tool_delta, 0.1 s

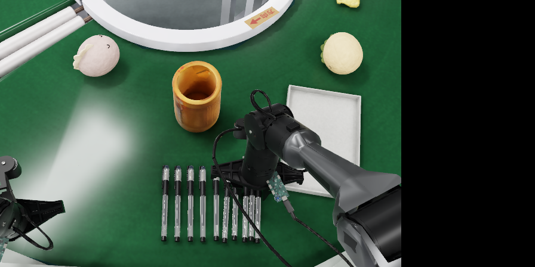R 113 832 297, -1 99 -14, -100 -1 6, 42. L -295 774 220, -12 97 23, -95 -5 -29, 9. Camera 850, 2 89 45, 100 -2 0

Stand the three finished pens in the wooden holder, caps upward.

R504499503500501499501 L500500500500500500499
